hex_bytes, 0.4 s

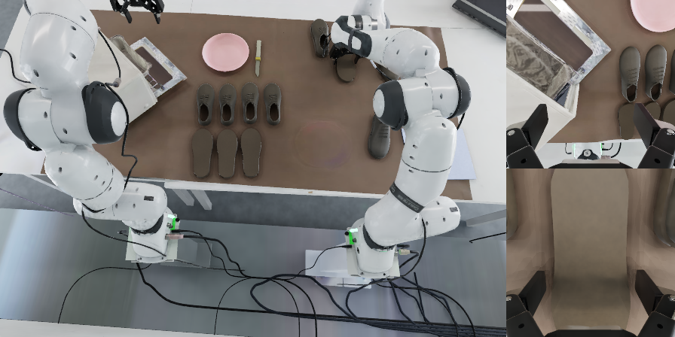R 388 1074 858, 0 100 0, 100 0 3, 88. L -343 753 758, 3 100 -8, 100 -3 -7, 88. Camera 1085, 0 94 33, 100 0 0

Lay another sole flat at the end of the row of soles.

7F38017FB8037FC80974B800800800800800800000
